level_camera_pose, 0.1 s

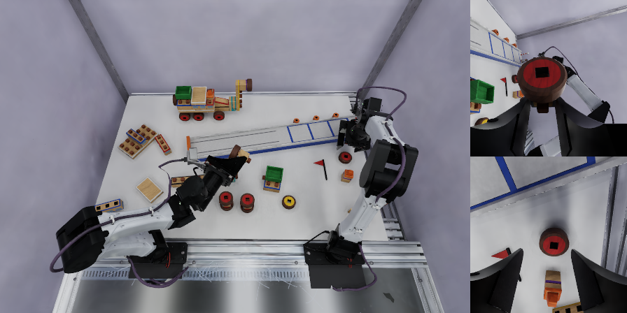R 438 894 572, 4 93 36, 98 2 -18, 65. L 2 703 405, 52 -4 85, 19 -97 -16, 31. Camera 960, -2 86 51, 100 2 0
R609724393504593536598502482065 L501676351552496585519403484031

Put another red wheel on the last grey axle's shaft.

R611729390507594533599499483066 L499678349557493582496400495000
